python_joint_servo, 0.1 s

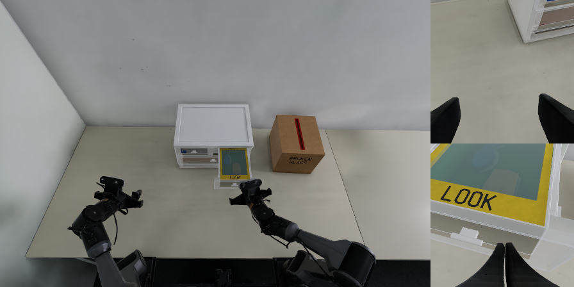R joints 50 72 -32 -81 27 101, 285 -118 183, 78 21 -59, 26 -96 0, 0. L joints 36 49 -43 -37 61 59, 231 318 260, 69 -14 -72, -19 -98 0, 69. Camera -100 12 1055, 57 -1 -82, 1 -100 2
right.servo_j([0.868, 1.259, -0.562, -1.421, 0.474, 1.762])
right.gripper.move(0.000)
left.servo_j([0.630, 0.850, -0.745, -0.650, 1.067, 1.028])
left.gripper.move(0.069)

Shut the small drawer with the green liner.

right.servo_j([0.687, 1.401, -0.694, -1.560, 0.341, 1.799])
left.gripper.move(0.070)
